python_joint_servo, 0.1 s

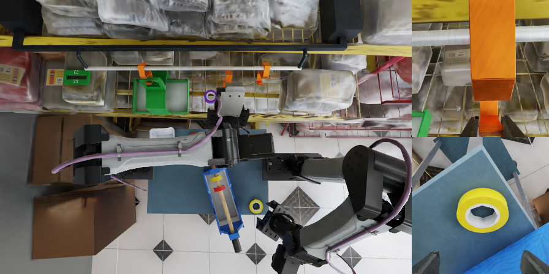R joints 159 88 39 -45 14 -76, -172 -201 16, 15 21 -97, -83 56 -1, 54. L joints -85 106 88 -59 -69 -75, 190 -49 239, 93 0 -36, 0 -100 -1, 14. Camera 0 -4 775, 13 2 -99, 1 -100 -2
right.servo_j([2.780, 1.530, 0.672, -0.778, 0.249, -1.332])
right.gripper.move(0.054)
left.servo_j([-1.481, 1.846, 1.534, -1.027, -1.198, -1.312])
left.gripper.move(0.014)

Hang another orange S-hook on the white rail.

right.gripper.move(0.056)
left.servo_j([-1.455, 1.827, 1.513, -0.945, -1.200, -1.234])
left.gripper.move(0.000)
